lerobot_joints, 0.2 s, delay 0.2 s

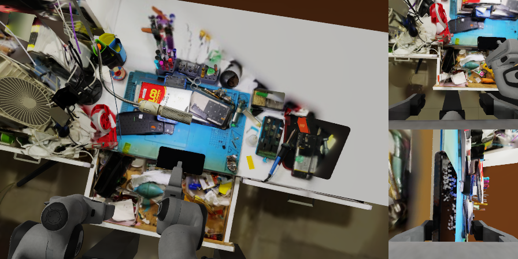R joints 54 41 -11 -122 -125 128 124, 493 27 36, 93 -3 -37, 37 0 93, 52. L joints 0 -39 0 -160 -1 121 45, 327 301 315, 0 -1 -100, -1 -100 1, 78. Camera 508 -32 1522, 10 1 -99, 15 -99 0
{"right_j1.pos": 54.2, "right_j2.pos": 41.3, "right_j3.pos": -10.5, "right_j4.pos": -122.1, "right_j5.pos": -125.2, "right_j6.pos": 127.7, "right_j7.pos": 124.0, "right_grip.pos": 67, "left_j1.pos": -0.4, "left_j2.pos": -38.9, "left_j3.pos": -0.1, "left_j4.pos": -159.7, "left_j5.pos": -0.6, "left_j6.pos": 121.1, "left_j7.pos": 45.4, "left_grip.pos": 100}

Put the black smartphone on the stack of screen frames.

{"right_j1.pos": 54.6, "right_j2.pos": 41.3, "right_j3.pos": -10.9, "right_j4.pos": -122.1, "right_j5.pos": -125.5, "right_j6.pos": 127.8, "right_j7.pos": 124.6, "right_grip.pos": 42, "left_j1.pos": -0.4, "left_j2.pos": -38.9, "left_j3.pos": -0.1, "left_j4.pos": -159.7, "left_j5.pos": -0.6, "left_j6.pos": 121.1, "left_j7.pos": 45.4, "left_grip.pos": 100}
